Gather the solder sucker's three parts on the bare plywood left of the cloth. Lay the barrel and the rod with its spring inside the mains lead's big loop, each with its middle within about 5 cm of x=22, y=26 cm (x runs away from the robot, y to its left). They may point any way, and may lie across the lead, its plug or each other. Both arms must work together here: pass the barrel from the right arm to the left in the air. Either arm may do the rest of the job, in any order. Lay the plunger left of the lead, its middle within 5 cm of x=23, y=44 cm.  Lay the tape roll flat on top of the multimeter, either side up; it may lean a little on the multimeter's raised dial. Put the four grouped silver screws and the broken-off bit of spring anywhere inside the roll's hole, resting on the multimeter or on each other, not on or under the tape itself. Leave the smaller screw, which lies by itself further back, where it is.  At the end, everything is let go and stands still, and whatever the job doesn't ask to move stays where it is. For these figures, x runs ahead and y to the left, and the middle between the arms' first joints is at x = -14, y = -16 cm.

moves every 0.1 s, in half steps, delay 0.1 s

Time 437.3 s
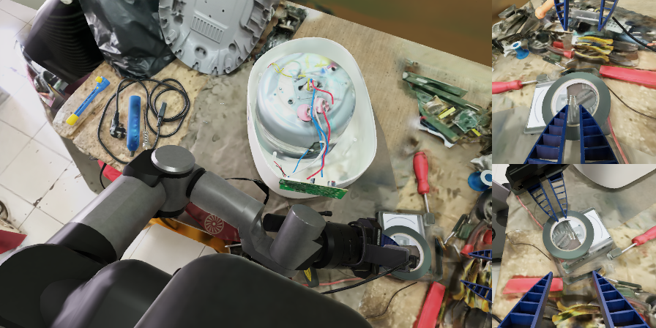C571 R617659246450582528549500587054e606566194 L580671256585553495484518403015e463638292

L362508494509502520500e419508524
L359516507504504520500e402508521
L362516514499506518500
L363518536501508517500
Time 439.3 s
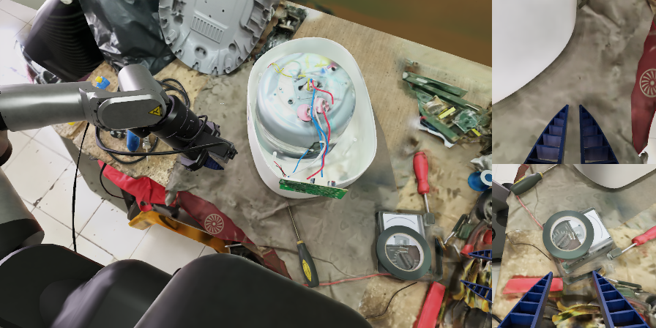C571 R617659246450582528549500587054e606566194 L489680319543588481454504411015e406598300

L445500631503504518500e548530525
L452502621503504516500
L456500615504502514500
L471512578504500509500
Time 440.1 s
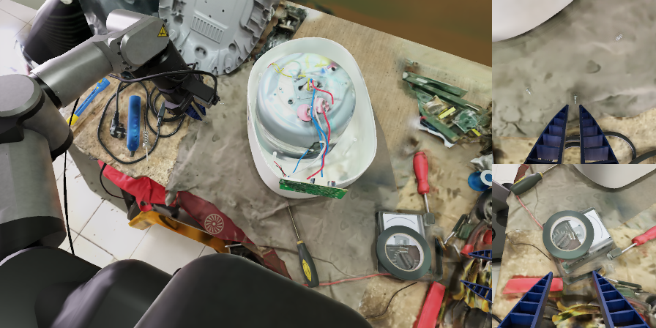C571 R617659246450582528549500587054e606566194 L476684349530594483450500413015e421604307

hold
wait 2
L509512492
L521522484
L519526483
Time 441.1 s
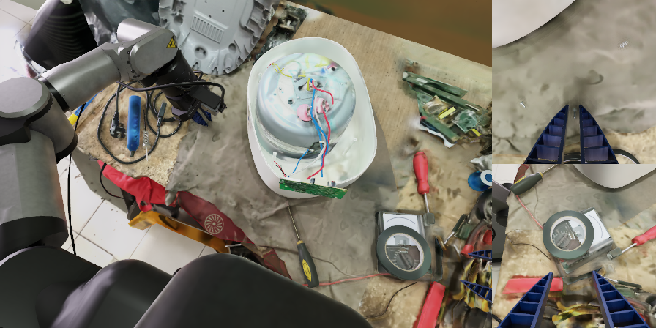C571 R617659246450582528549500587054e606566194 L479689347530594483450501414015e423607307

L497508499
L497506499498500501486
L497506499498500501486
L499506498500500500495
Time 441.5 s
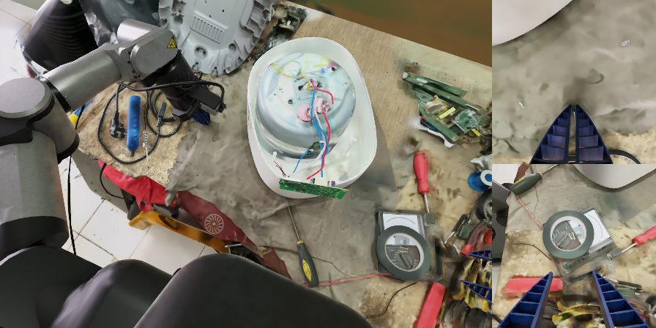C571 R617659246450582528549500587054e606566194 L479689347530594483449500414005e423607307

L498506496
L497506497
L493506499
L493494499
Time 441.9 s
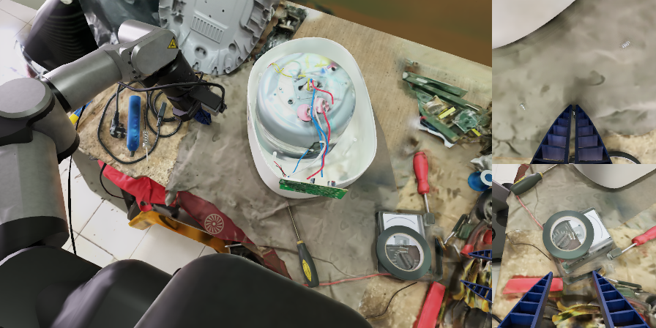C571 R617659246450582528549500587054e606566194 L480689347531594483449501414005e423607307

L491480500
L488470503e494472501
L491466510e494470502
L493478509
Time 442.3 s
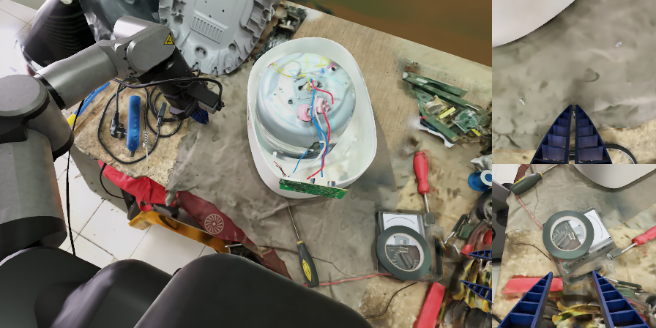C571 R617659246450582528549500587054e606566194 L478685348530594482449500414005e422604307

L497492503
hold
hold
hold
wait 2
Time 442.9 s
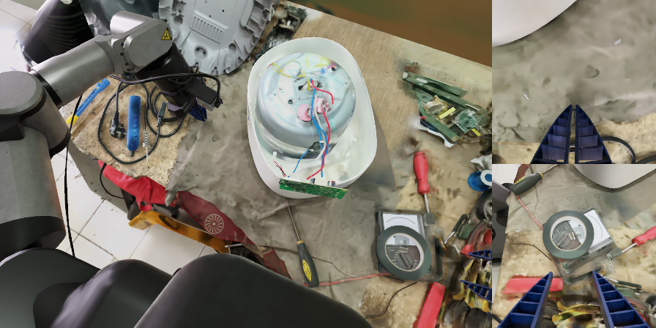C571 R617659246450582528549500587054e606566194 L478684348530594482449500414005e421603307

hold
L501498478
L500496454
L496498415501498502497
L493500388
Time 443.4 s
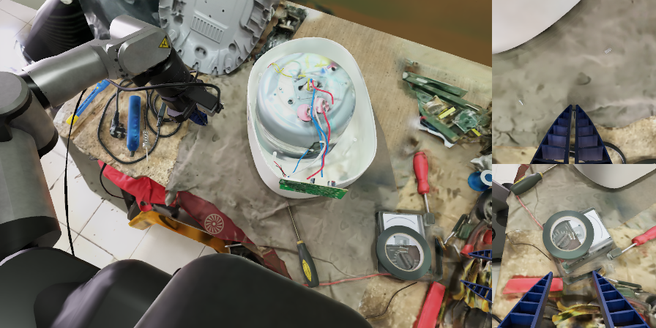C571 R617659246450582528549500587054e606566194 L478683339531594484451501413005e414599304

L495498363503502501497
L500498354504500500497
L519496352
L534496357502502499496e481502486
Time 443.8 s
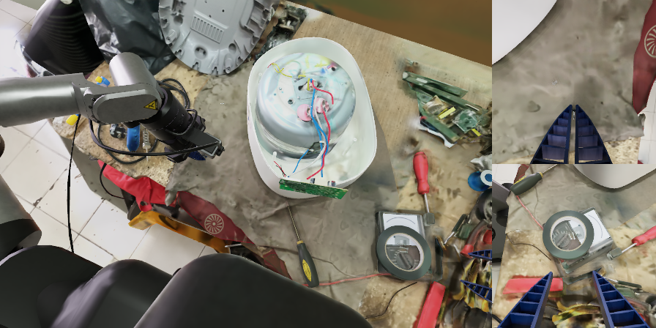C571 R617659246450582528549500587054e606566194 L480682311530594487453503412005e403594299

L552494373504502498496e507522506
L562492386
L561494415502504499496
L553494440
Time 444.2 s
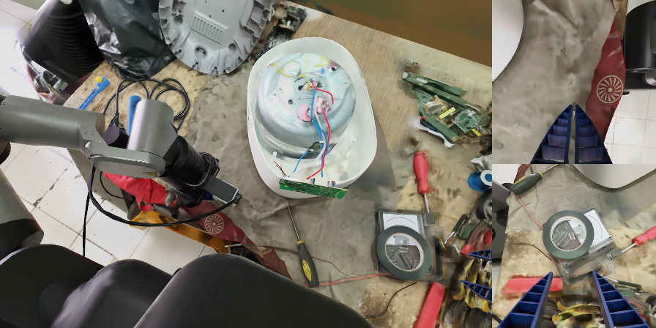C571 R617659246450582528549500587054e606566194 L490681289531595488453504412005e406598300

L555494446503500497496
L565494439
L590492426501500493496e598568529
L611488419502496490496e627574526
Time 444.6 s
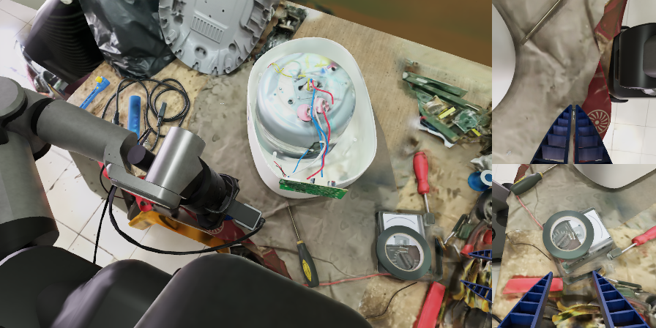C571 R617659246450582528549500587054e606566194 L503680278532594491455507411005e421606305

L628484418499494483496
L634482427500494480496
L635482439499488478496
L638480442498486475496
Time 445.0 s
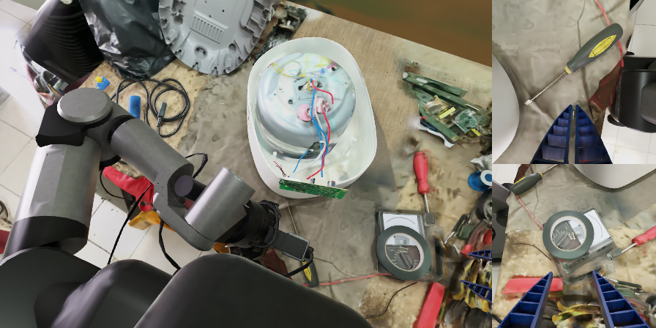C571 R617659246450582528549500587054e606566194 L530677263545589493464512407005e446618306

L641482452497486473496
L640482457497486473496e600524463
L642484475495486467496e575526463
L646484491495488463496
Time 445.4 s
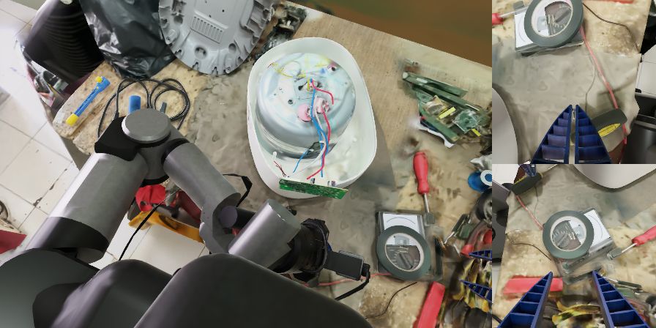C571 R617659246450582528549500587054e606566194 L560673255564577497477516404005e465625300

L642492515492488462496
L639494525491490458496
L610512528493492468496
L586528517493494479496
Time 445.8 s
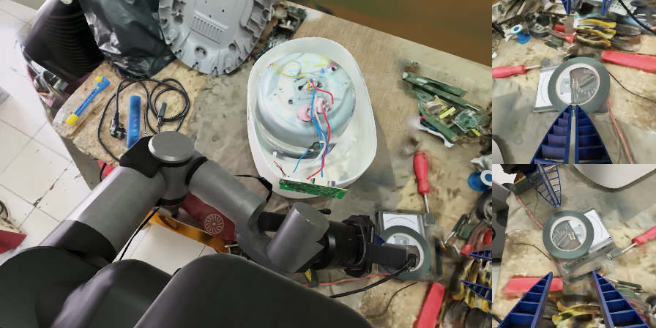C571 R617659246450582528549500587054e606566194 L587671260583556499488516402005e472632292

L552534508496496491497
L524538500
L509522496
L503508497
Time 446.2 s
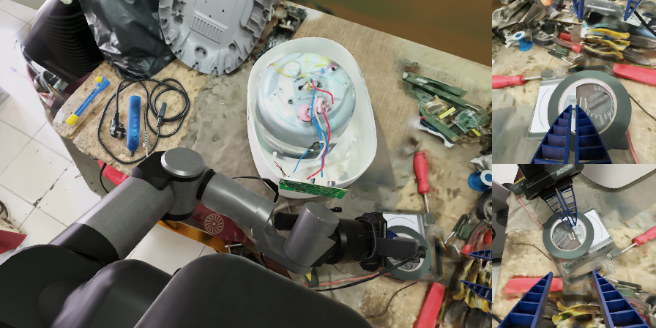C571 R617659246450582528549500587054e606566194 L594678261585553499490514402005e474637288

hold
hold
L501500497500500500514
L501500497500500500514
L502500499500500500511
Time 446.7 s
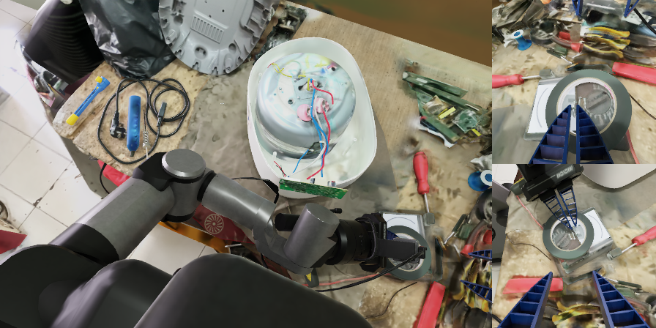C571 R617659246450582528549500587054e606566194 L594677261585553499490514402016e475637287

hold
hold
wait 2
L487480499
L473462499
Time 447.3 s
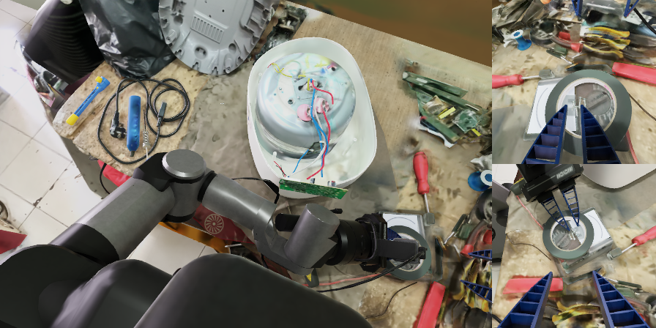C571 R617659246450582528549500587054e606566194 L593677260585553499490514402018e473636288

L437464495503504503500
L404478489508506508500
L378498485507508512500
L368508481506508513500
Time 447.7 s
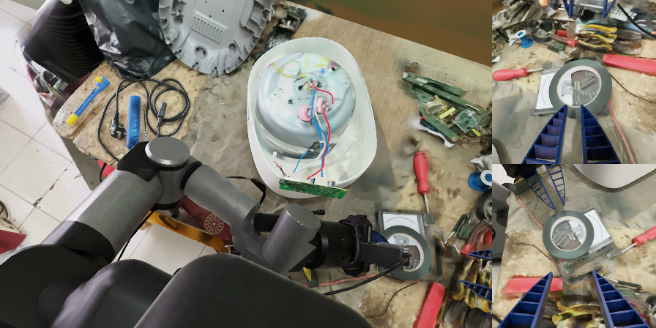C571 R617659246450582528549500587054e606566194 L576671258582557498485518403018e463635294

L363516496504508514500e399506524
L363516507502510514500e385500522
L367518529497508514500
L370516541497510514500
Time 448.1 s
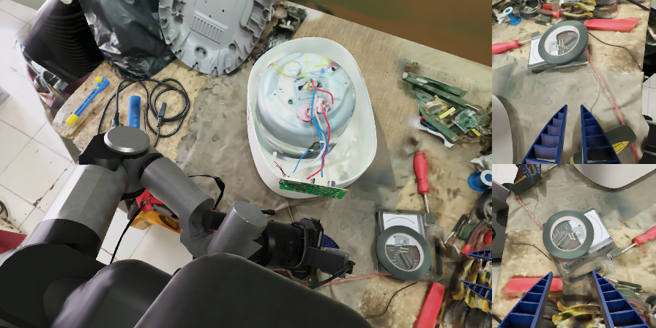C571 R617659246450582528549500587054e606566194 L549674258576565493476517404018e442631299

L368518548497510514500
L371516549497510512500e359428498
L372518558494506516500e367416484
L377516564489500516500
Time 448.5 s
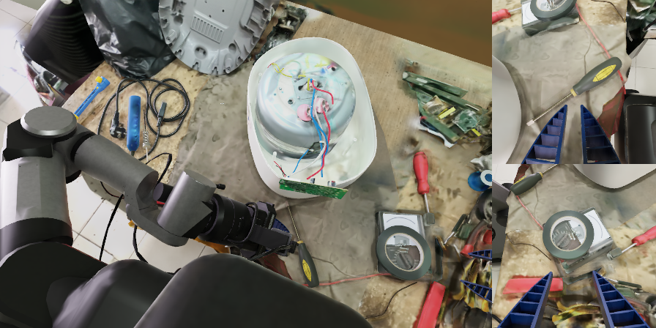C571 R617659246450582528549500587054e606566194 L523678267568572484466511406018e417616301

L394510587483492516500
L407510608476484521500
L425502628476476519500
L432498639473470518500e472470481
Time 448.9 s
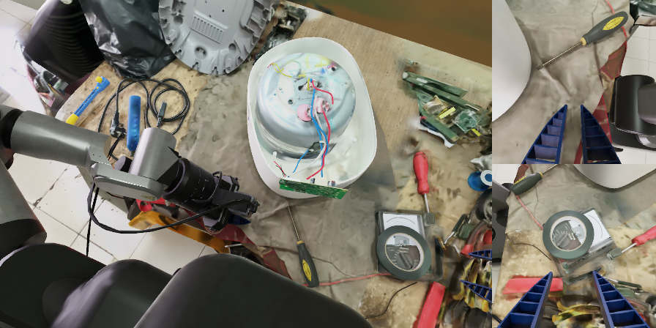C571 R617659246450582528549500587054e606566194 L504680284560576477471494404018e402600298

L434498651485466511500e468486477
L441498645501466502500
L443502621514472496500
L447500610523476492500
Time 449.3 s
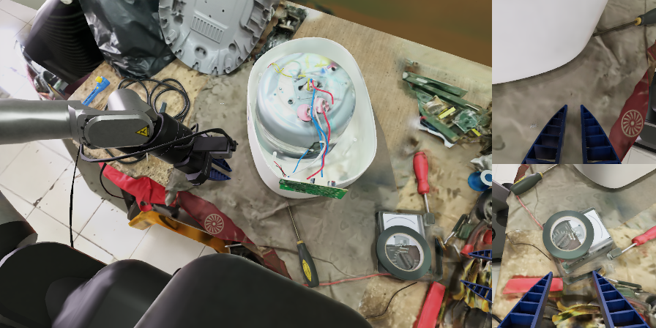C571 R617659246450582528549500587054e606566194 L493680311562578488492491401018e397596294

L462516573517482495500
L476530541508490499500
L490522513
L497508503
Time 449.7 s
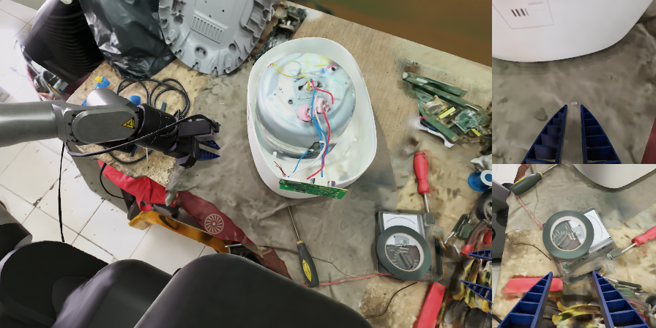C571 R617659246450582528549500587054e606566194 L487683322564577500500500400018e395596292

hold
hold
L513512501
L526522500
L521522498
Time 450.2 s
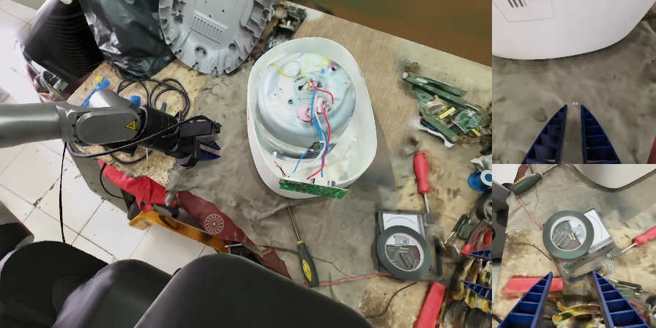C571 R617659246450582528549500587054e606566194 L490686322564577500500499400018e396598292

L511518500
L503516503
L500516500
L498510501
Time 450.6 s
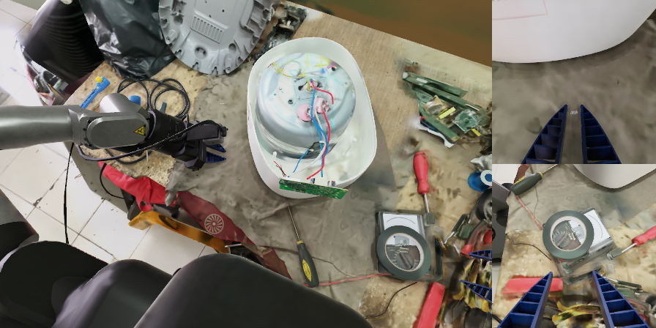C571 R617659246450582528549500587054e606566194 L491689322564576500500500400018e397600294

L497506499
L497504499500500500482
L497504499500498500482
L497504497498498501493
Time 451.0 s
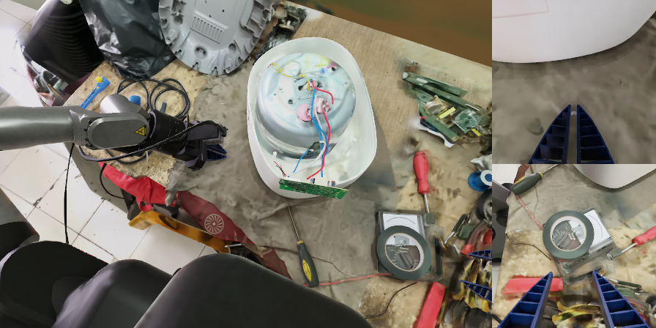C571 R617659246450582528549500587054e606566194 L492689322565576501501500400008e397601294

L496504495499500503494
L497504497499500503494
L497504497501500502494
L492490497
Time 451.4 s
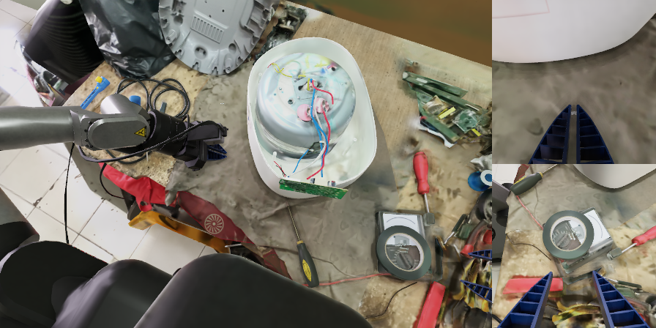C571 R617659246450582528549500587054e606566194 L492689322565576501501500400008e397600294

L488476497
L482468503
L482464508
L487478506
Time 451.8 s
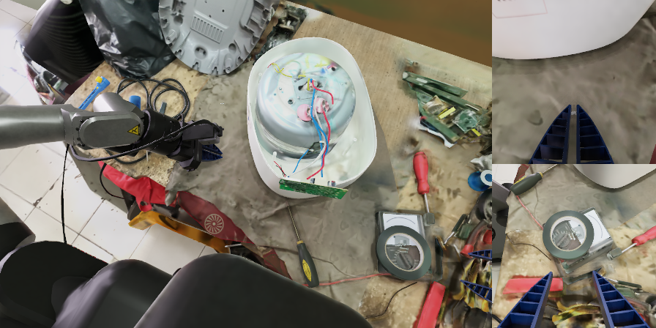C571 R617659246450582528549500587054e606566194 L488685321564577500501500400008e395597292

L497490503
L503494503
L502494506
L502494506
L502494506
L502496504
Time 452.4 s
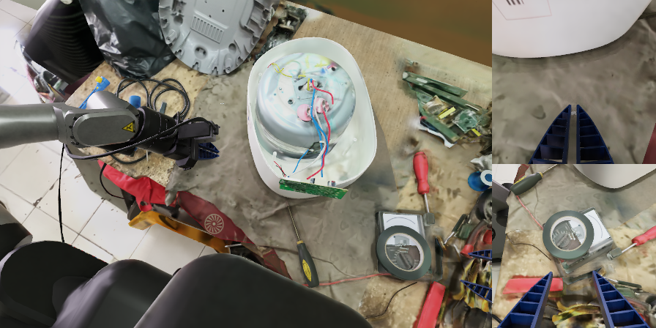C571 R617659246450582528549500587054e606566194 L487684321564577500501500400008e394596291

L502496504
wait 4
L510498478502506504494
L519496454503512507494
L536494417506524515494
L545492393509530520494
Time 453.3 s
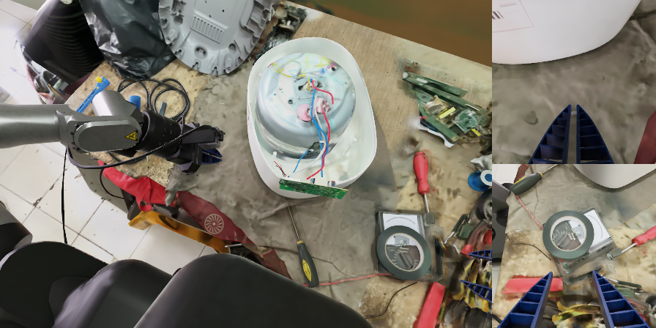C571 R617659246450582528549500587054e606566194 L490683314559581498494502400008e397595294

L557488375511536521494
L557488371512536523494
L551488391510532518494
L542490412507526512494e568546536
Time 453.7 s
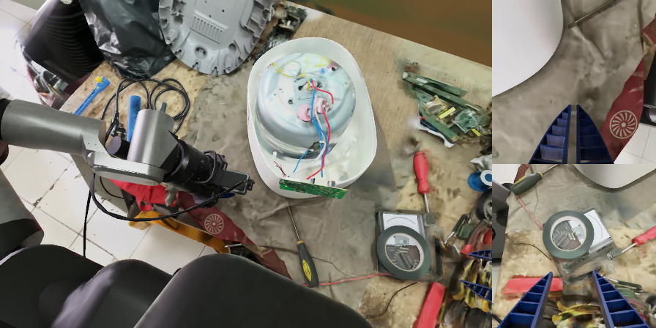C571 R617659246450582528549500587054e606566194 L500681290544589492471506404008e407598300

L530494434507518510494e560544528
L531494441503516507494
L549492433505514507494
L572488419506514504494
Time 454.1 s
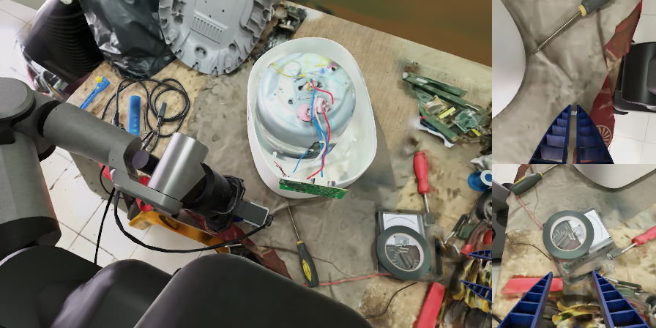C571 R617659246450582528549500587054e606566194 L507681278537593492462507408008e423606306

L605484415503508492494
L625482431502498484494
L635482439499492478494
L635482444498488475494
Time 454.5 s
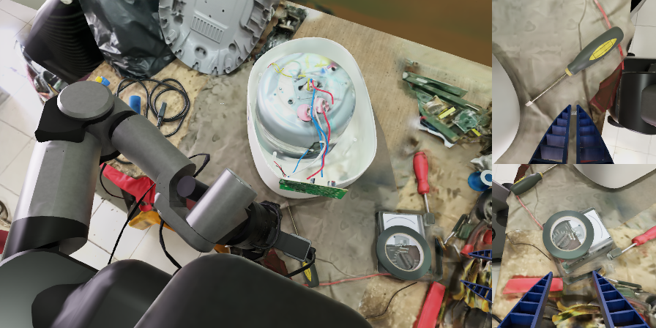C571 R617659246450582528549500587054e606566194 L531677263546589494464512407008e448614307

L638484451497486473494
L640484455497488473494
L641488469495490467494
L644490481492492462494
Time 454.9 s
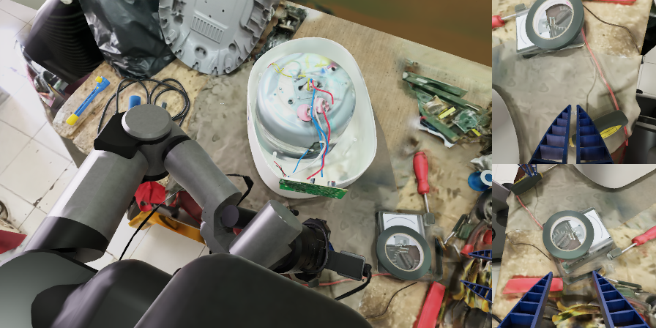C571 R617659246450582528549500587054e606566194 L560672255565576497476516404008e465624300

L640498500491494458494
L638498508490496456494e514570448
L610518511492498466494e514564448
L585530505492498477494
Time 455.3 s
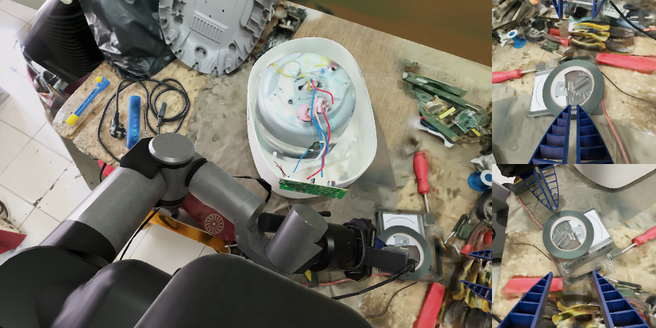C571 R617659246450582528549500587054e606566194 L588672257584554495484516403008e471634292

L549538503496498491494
L524540496
L508524494
L502510495
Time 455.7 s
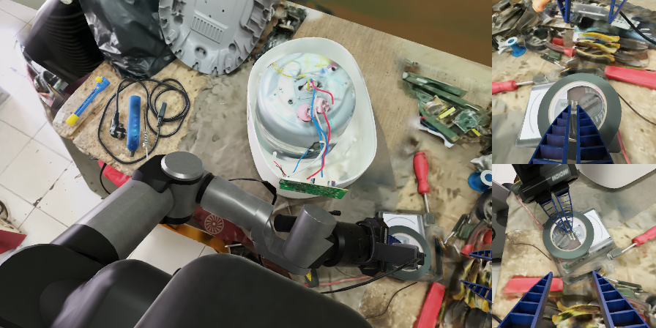C571 R617659246450582528549500587054e606566194 L595678258586550495486515402008e474638286

L501500493
L501500493
L499502494
L500502496
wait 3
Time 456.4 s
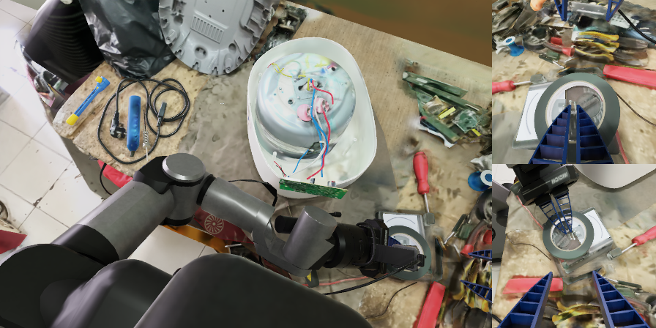C571 R617659246450582528549500587054e606566194 L595678257586550495485515402008e474639286

hold
L500500500500500500514
L500500500500500500507
hold
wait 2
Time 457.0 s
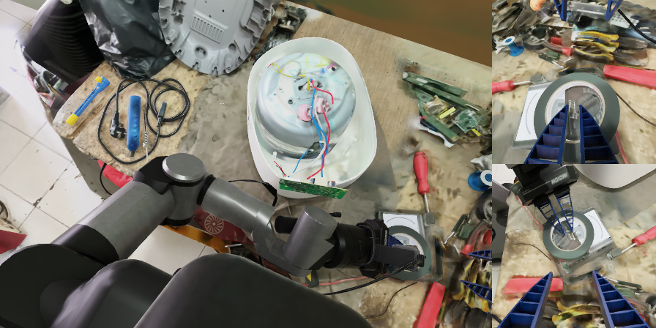C571 R617659246450582528549500587054e606566194 L595678257586550495485515402014e474639286

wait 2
L489482500
L480464500
L462448499499500498517
L451440497499500498517
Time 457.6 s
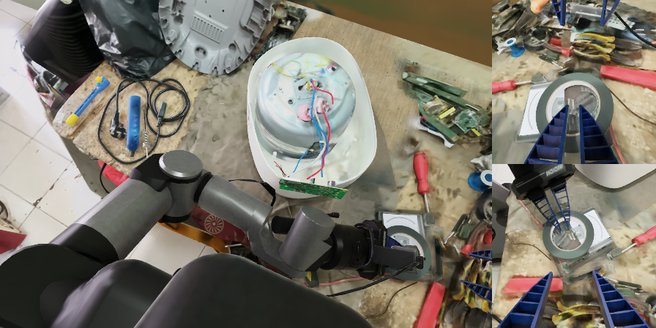C571 R617659246450582528549500587054e606566194 L591673256586550494485515402021e472638288

L452452495500500500510
L461466495
L480482498
L494492502
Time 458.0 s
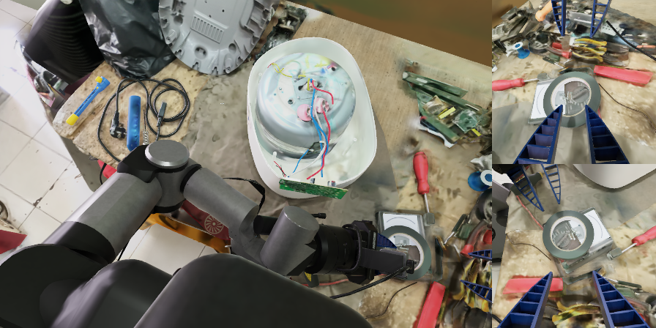C571 R617659246450582528549500587054e606566194 L583666254586550494485515402030e467636292

L500498504
L500498504
L500498504
L500498504
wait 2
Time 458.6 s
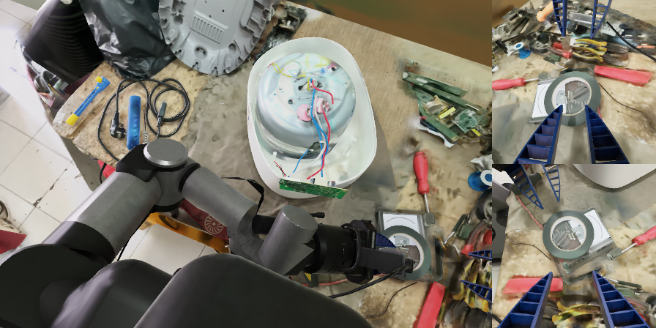C571 R617659246450582528549500587054e606566194 L583666255586550494485515402030e467636292

hold
hold
hold
hold
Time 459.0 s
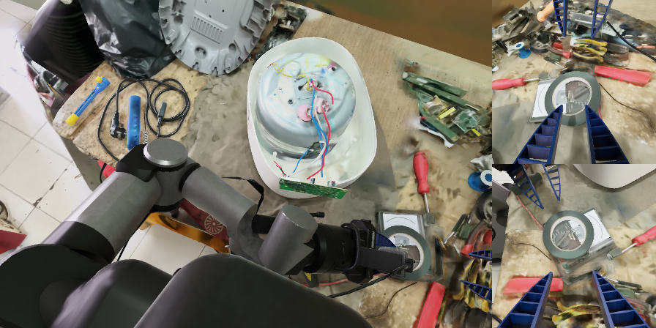C571 R617659246450582528549500587054e606566194 L583666255586550494485515402030e467636292

hold
hold
hold
hold
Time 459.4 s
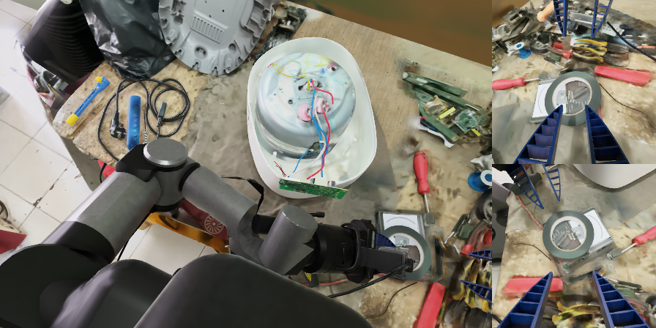C571 R617659246450582528549500587054e606566194 L583666255586550495485515402030e467636292

hold
hold
hold
